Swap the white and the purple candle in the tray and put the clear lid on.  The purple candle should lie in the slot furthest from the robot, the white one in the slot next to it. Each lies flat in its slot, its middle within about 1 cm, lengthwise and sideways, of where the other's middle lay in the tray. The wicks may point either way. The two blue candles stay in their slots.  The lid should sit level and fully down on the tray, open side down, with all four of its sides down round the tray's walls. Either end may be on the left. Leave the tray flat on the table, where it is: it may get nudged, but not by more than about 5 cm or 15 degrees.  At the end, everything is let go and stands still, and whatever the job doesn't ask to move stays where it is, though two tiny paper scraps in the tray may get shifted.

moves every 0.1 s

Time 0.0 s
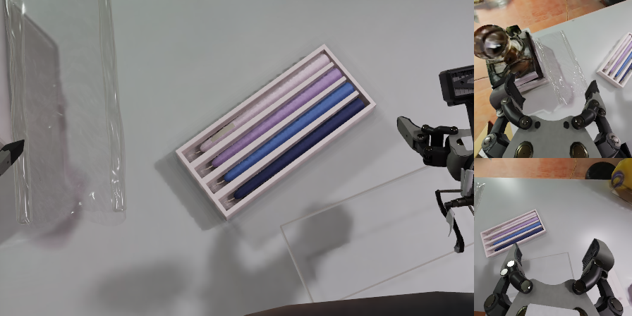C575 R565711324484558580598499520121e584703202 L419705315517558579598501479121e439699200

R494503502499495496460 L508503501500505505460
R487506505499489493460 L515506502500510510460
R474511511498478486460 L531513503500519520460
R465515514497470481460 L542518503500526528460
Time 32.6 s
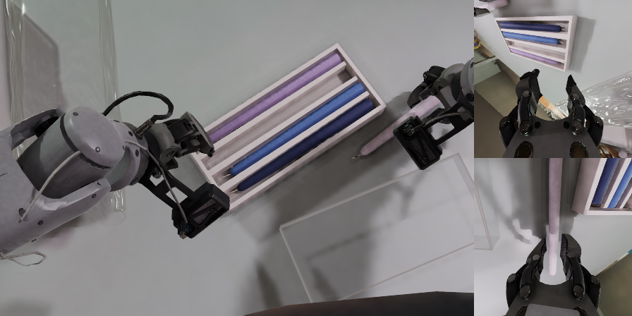C575 R571758340473596512439473575026e605653268 L483732317544585529429553453049e402646250

R500504499499500500494
R502504499500500500494
R502503498500500499494
R502502498499500499494e499497502
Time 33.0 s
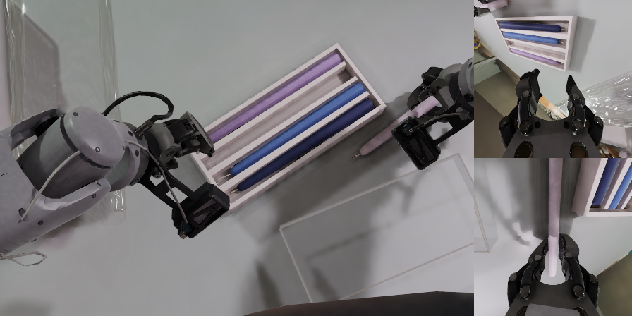C575 R571759340473596512439473575018e605653269 L483732317544585529429553453049e402646250

R501500498499500500494
R502499499500500500494
R501491499500500500495
R502484499500500500495
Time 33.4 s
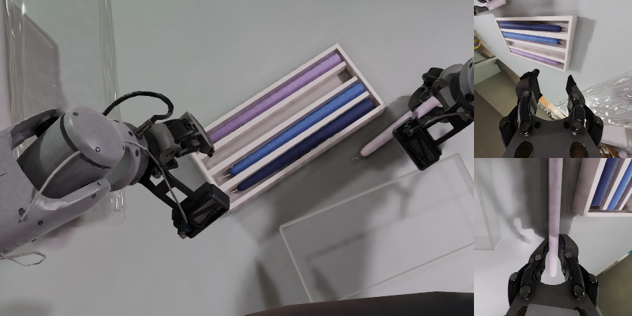C575 R571757340473596511439474574017e606651269 L483732317544585529429553453049e402646250

R500473500500501500507
R498466500
R483468501503501502500
R471476500505501503500
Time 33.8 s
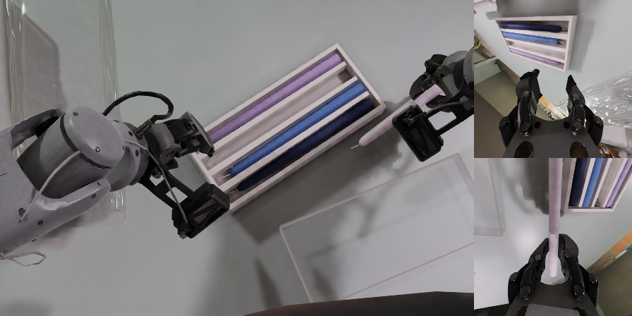C575 R567746340473595514440472575017e610646267 L483732317544585529429553453049e402646250

R456488495505501505500
R448495495506501506500e497502502
R442500493506501506500e492505504
R442501491506500505500
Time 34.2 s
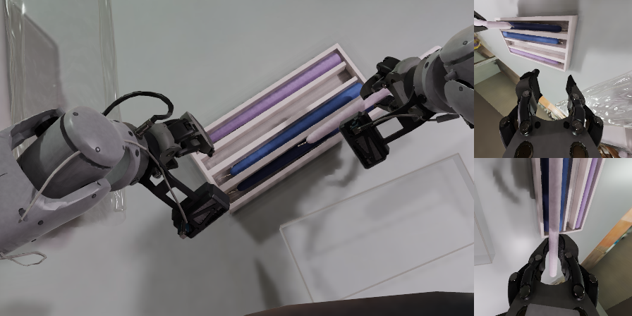C575 R547743339467591524445460573017e609647268 L483732317544585529429553453049e402646250

R440500491507500505500
R441501492506501505500
R445503492505501506500
R450505493505500505500
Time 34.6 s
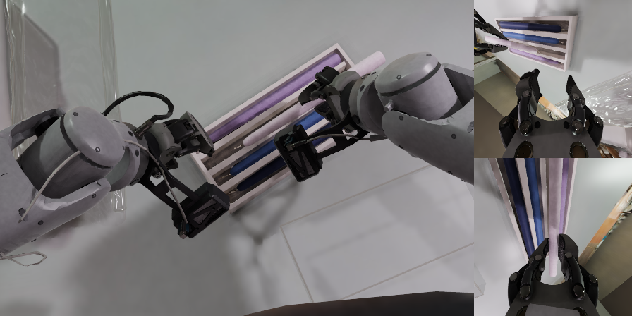C575 R526743338461586534449449570017e603652269 L483732317544585529429553453049e402646250

R466511493503500503500
R478514494e488516500
R493516498
R498515499
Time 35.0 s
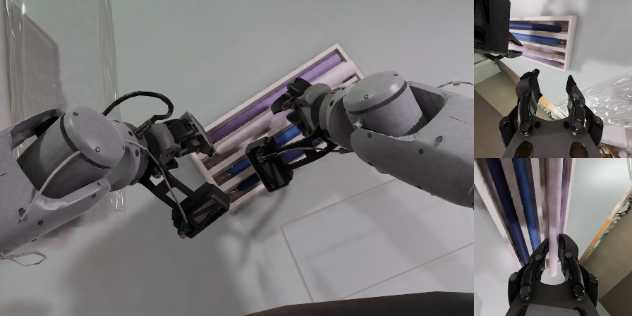C575 R518748336459584535450447569017e599657270 L483732317544585529429553453049e402646250

R500511499
R501508499
R501505499
R501504499
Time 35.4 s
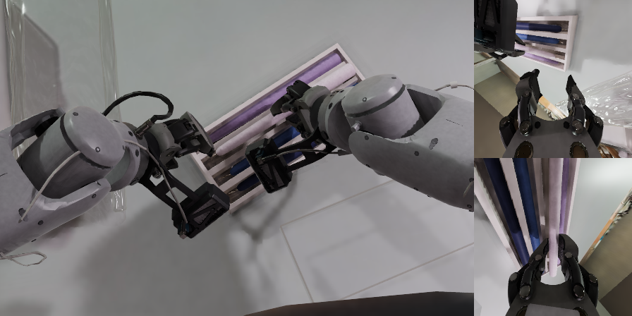C575 R518750336459584535450447569017e598658270 L483732317544585529429553453049e402646250

R501502499
R501502498
R501502498
R501502499
R501502499
R501502499
R501502499
R501502499
R501502499
R501502499
hold
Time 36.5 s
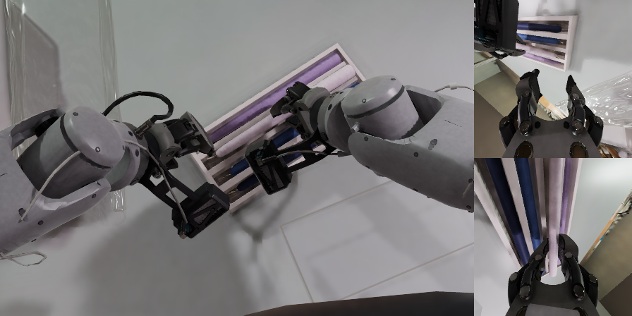C575 R518750336459584535450447569017e598659270 L483732317544585529429553453049e402646250

hold
hold
hold
R500496500501500500540 L507501494500501501540
R500492500501500500540 L514502489501501501540
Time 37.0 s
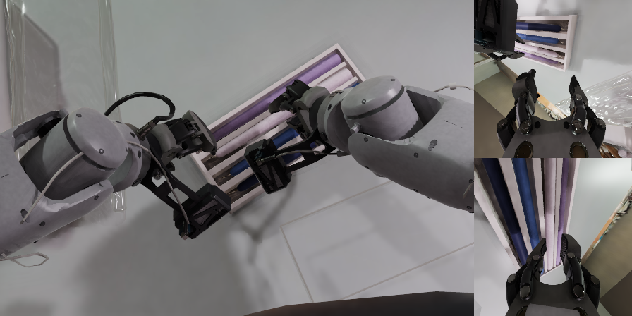C575 R517749336459584536450446568036e599658269 L484733316543585530428552454070e403646251

R506483496498503502540 L531504477503504501540
R512478493496506503538 L540506469504505502532
R526473489492516509526 L550506462504507503521
R537473482488524514513 L551506460504507503509
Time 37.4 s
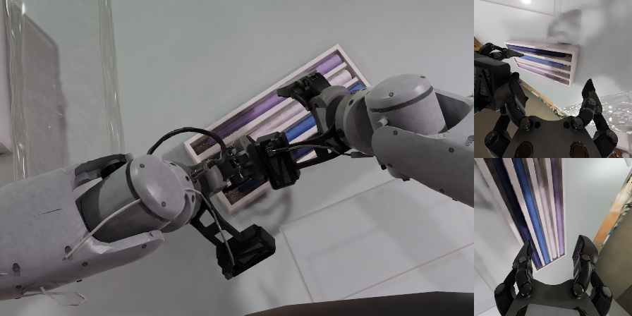C575 R524741332457583535467449579082e608656265 L499735305541585533423551462110e408652253

R552483475484531518500 L554503459504507502500
R557489470481535520500 L553503459504507502500
R563497469479536520500 L549503463503506502500
R563499469479535520500e542496445 L545504465503506502500e536512513
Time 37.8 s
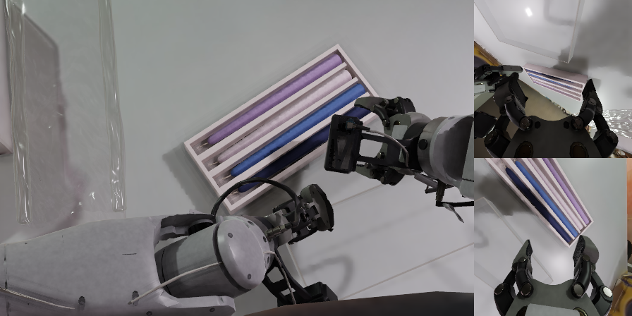C575 R545737320451580535522473594083e627654248 L519736291540585535418550471111e420660257

R563501469478535519500e536491446 L537507472503505502500e533507512
R562501468478535519500 L529510477502505502500
R556505471480531516500 L518509487501502501500
R552508475482527514500 L511508490501501501500
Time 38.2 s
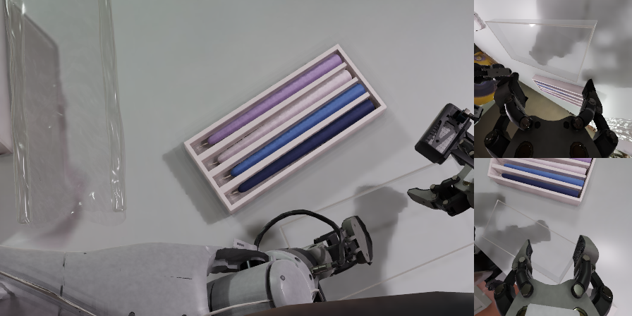C575 R566738308446577534564512576083e638649231 L529739283540585535416549476111e430662260

R540512480485521512500 L504504496e509493507
R534515484488517509500 L502502497e507487509
R522514488492511506500 L499499502
R515510492494507503500
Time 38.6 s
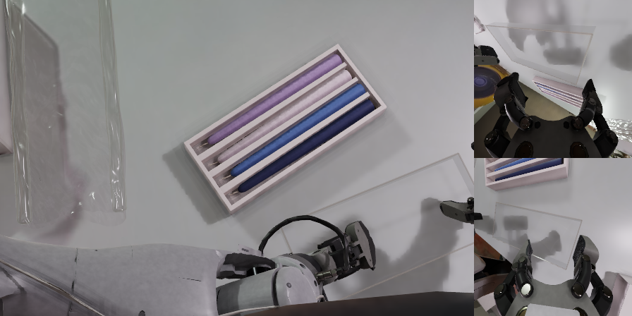C575 R577743303444575535576530557083e641647225 L530740282539585536416549477111e432660262

R507504496497503502500
R502501498 Le501495503
Le501495503
hold
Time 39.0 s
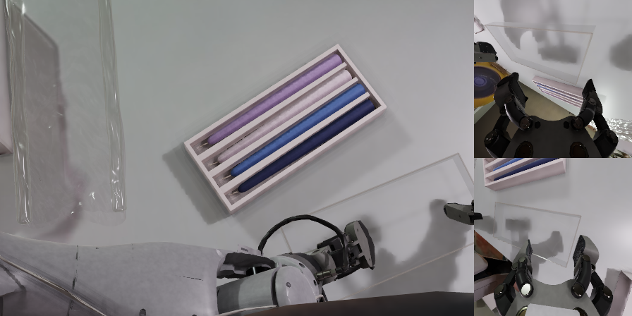C575 R578743302444575534577532556083e641647225 L530740283539585536416549477111e432659263

hold
hold
R501503499 L501503500
R502506499 L502507499
R503512497 L503514499
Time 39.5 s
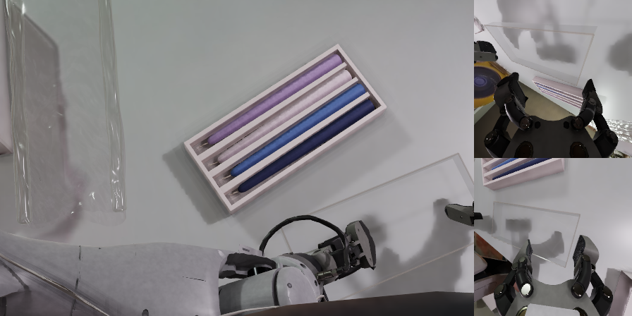C575 R579745302444575535577532556083e641647225 L531742283540584536416549477111e433660263

R502516497 L503519498
R500518496 L503519499
R498516497 L503517500
R495511497 L504512501
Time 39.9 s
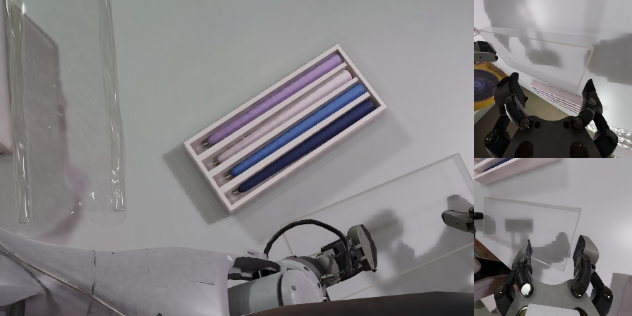C575 R579751301444575534577532556083e640649226 L532748283539585536416549477111e436662262

R494508498 L504508501
R493504498 L506504502
R493502497 L506502502
R492500497 L505501501
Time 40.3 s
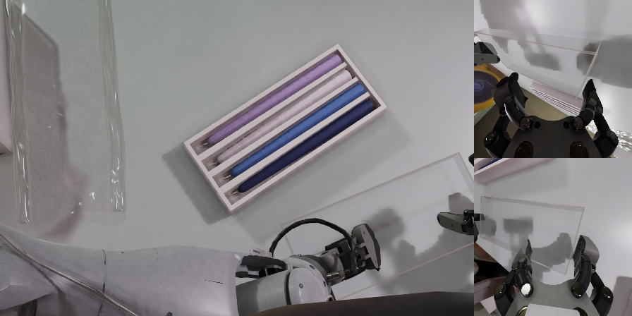C575 R579752301445576535578531555084e639650227 L534750283539585536415548477112e438663262

R491499496 L505500501
R491498496 L504498501e504496503
R491496495 L504496500e503495503
R491489496 L504489500
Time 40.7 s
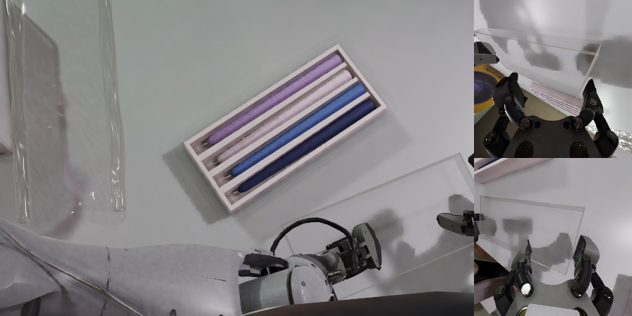C575 R578752300446576535578531555085e640650226 L534750283538586535415547476113e439662263

R492483497 L504483500
R490476502 L502475505
R488473504 L500471507
R481473512501497502500 L495471514501498499500
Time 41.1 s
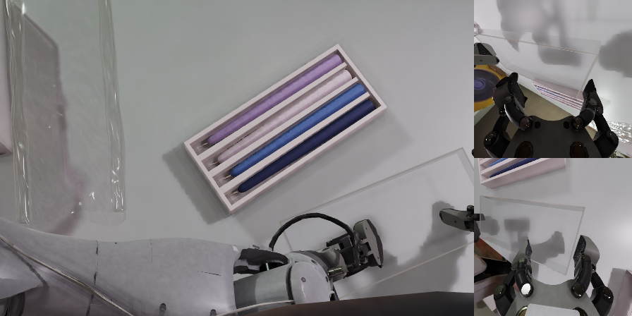C575 R577744301445576534578531555085e640647226 L532742284538586535415547476113e436658264

R476475518501496502500 L490474519501497498500
R466480529501495502500 L481481527502496498500
R460485535502494502500 L475486531502495499500e481479503
R455490541502493502500 L471490536502494500500e482480502
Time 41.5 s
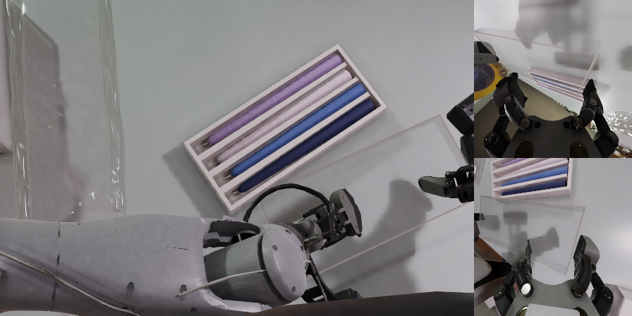C575 R567739313444576532575530559085e637651233 L524736293536585538417548472113e429652265

R453493542501493502500 L470493538502495500500
R451494543501493503500e469528539 L468496539503494500500
R451494543502493503500e465526538 L467496539503494500500
R453497540502493502500 L469497536502494499500
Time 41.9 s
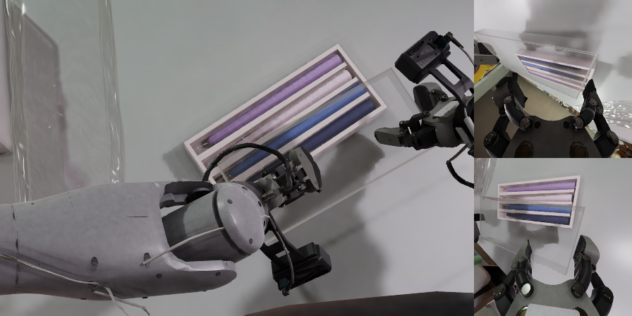C575 R553738330441575529570530565085e625660248 L511735307533585542419548466113e422647264

R455498537501493502500 L471498536502494499500
R461498531501494502500 L476499530502496500500
R466499525501495502500 L481500525502497500500
R476500515500497501500 L489500517
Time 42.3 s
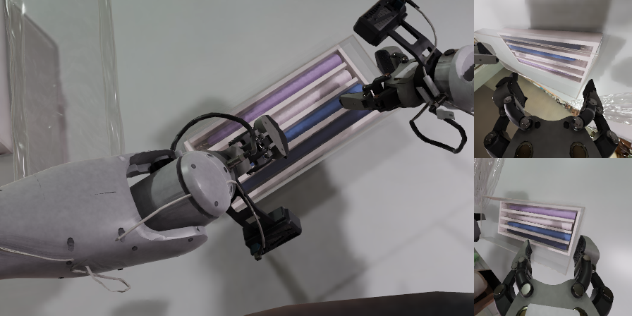C575 R541738342439574526566530569085e613663258 L501736316530585544421548462113e419645263

R482501508 L494500511
R488500502 L499498506
R490499498 L501497504
R492498497 L503497503
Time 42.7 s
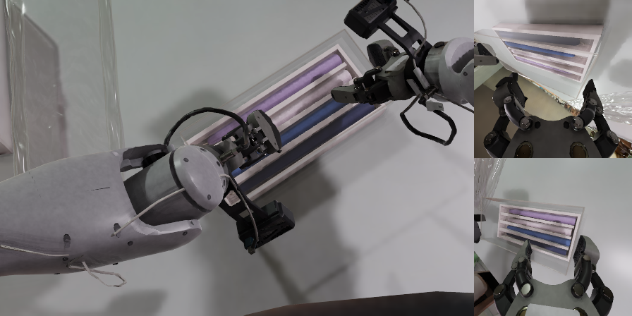C575 R540739344439575526566530569085e610664260 L499737318530585544421548462113e418645262

R492498497 L503497503
R492498497 L503497503
R492498497 L503497502
R492498497 L503497502
R492498497 L503497502
R493498497 L503497502
R493498497 L503497502
R493499497 L503497502
R493499497 L503497502
R493498497 L503497502
R492499496501497502500 L503498500502499499500
R492500495502497502500 L503499499
R493503493503497502500 L505502495503499500500
R493505491504497502500 L504504494505499501500
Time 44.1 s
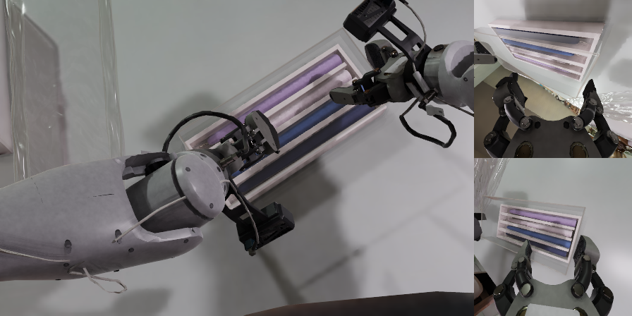C575 R539739343437573528564527572085e610664260 L499738318527583549421548462113e418647262

R494507491503498502500 L506506493504500500500
R495508492503498503500 L506506495504500500500
R496507495502498502500 L507505499
R497508496 L508505500
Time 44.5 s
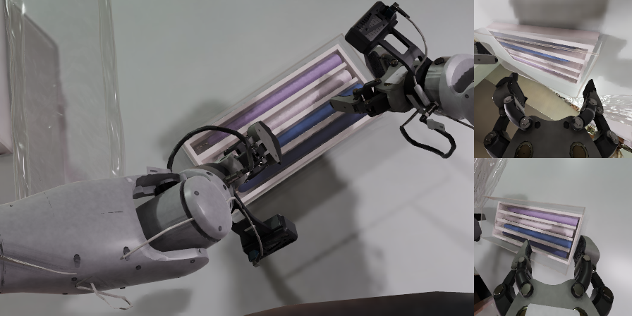C575 R539742342436570530563526574085e611666258 L499741316526581552421548463113e419649262

R496506499499499502500 L507503503501501500500
R495506499 L506502504
R494506499 L505502504500501501500
R493506499499498502500 L503502504
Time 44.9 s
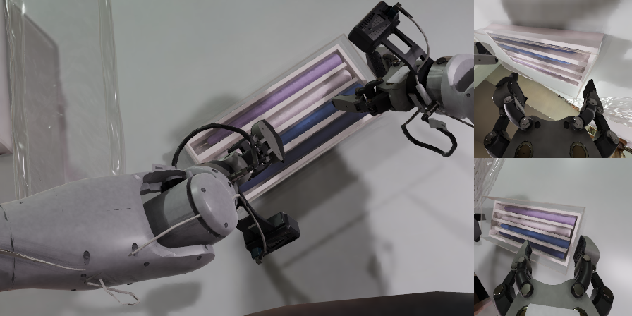C575 R540744343435570530562527573085e610667259 L500743317525582551420547464113e421650262

R491506499498498502500 L502501504499500499500
R491506500497499501500 L501501504498500499500
R491504500496499499500 L501501504497500497500
R491503500495499498500 L501501505496500496500
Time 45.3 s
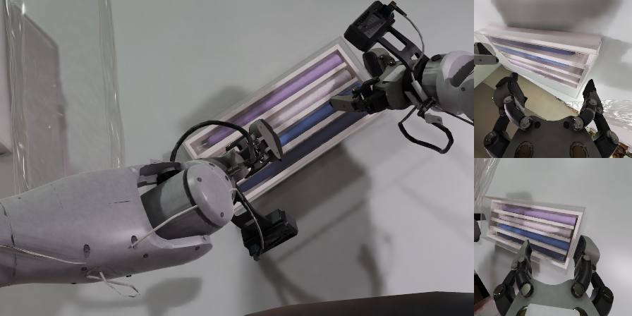C575 R539747344436572527563529572085e606667261 L500745317527584547420547462113e421650263

R490502500495499497500 L500501506495500496500
R490503500494499497500 L500501506495500495500
R491504500495499498500 L501502505497499496500
R491505499497499500500 L501503504498499497500
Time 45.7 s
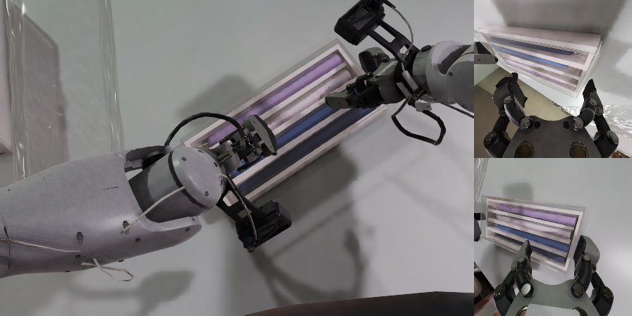C575 R539749345440577522564531570085e601667264 L498746319530586542423548458113e421650262

R493506498 L504505502
R493507497 L504506501
R493507496 L505505500
R493505496 L504503500
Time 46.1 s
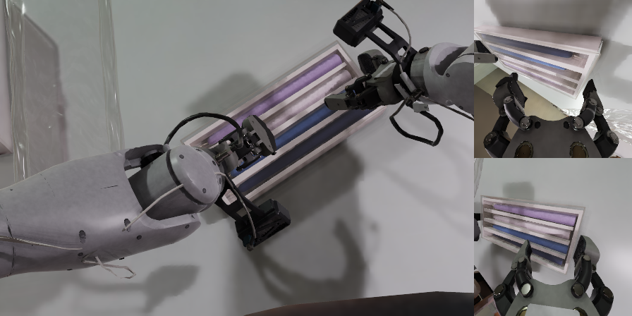C575 R539751345440577522565531569085e599668264 L498749319531586541423548457114e422651262

R493502496 L504501500
R493502496 L504501499
R493502496 L504501499
R493501496 L504501499
R493501496 L504500499
R493501496 L504500499
R493501496 L504500499
R493501496 L504500499
R493501496 L504500499
R493501496 L504500499
R493501496 L504500499
R493501496 L504500499
R493501496 L504500499
R494501497 L503500499
R495501497 L502500498
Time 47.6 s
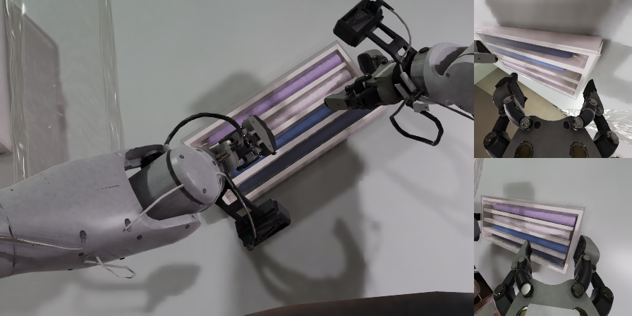C575 R539751345439577521564532570085e599668264 L498749319531586542423548458114e421651262

R498499499 L499498496
R500497501 L497496495
R503488503 L495488495
R506480505 L493481496
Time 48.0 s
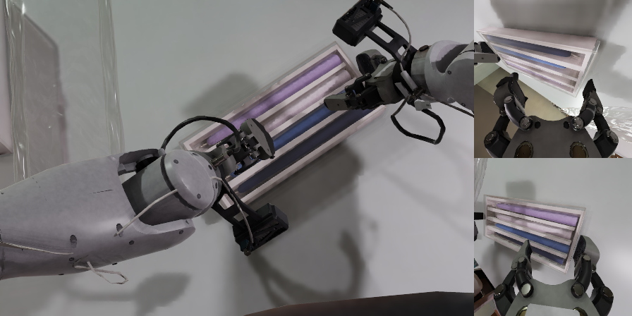C575 R538749344438576519563533571085e599667265 L498746317532585541424549458112e419649261

R510471509 L490474495
R513467511 L488470493
R512472510 L490474495
R510479508 L493481496
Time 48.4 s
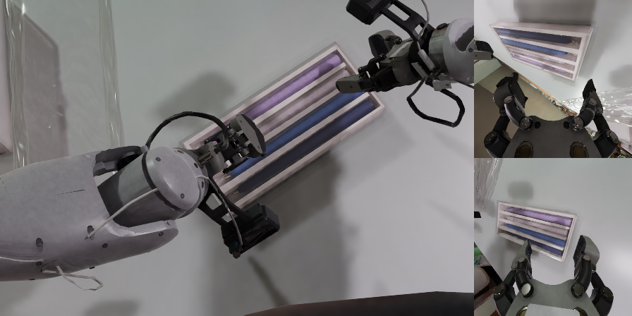C575 R541739347438576519563533571085e603663265 L494735315532585542424549458112e413643260

R507489505 L496491498
R504495504 L497498499
R503498502 L498501499
R503499502 L498501499
R503499502 L498501499
R503499502 L498501499
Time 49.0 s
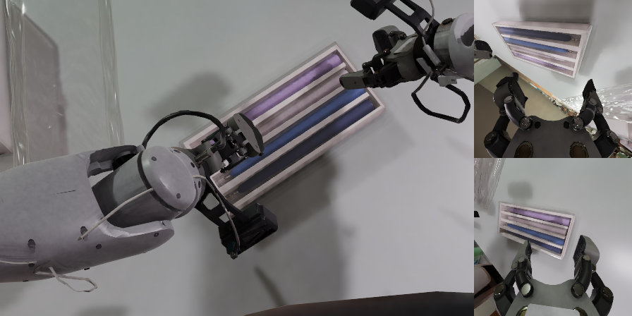C575 R542737347438576520563533571085e604662265 L494734315532585542424549458112e411642259

R503499502
R503499502
R503499502
R502499502
R501499501
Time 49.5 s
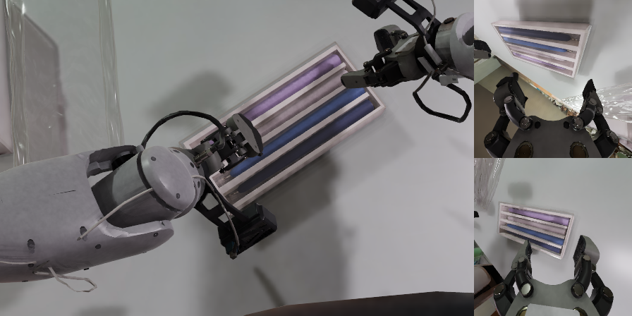C575 R543737348438576520563533570085e604662265 L494734315532585542424549458112e411642259

hold
hold
hold
hold
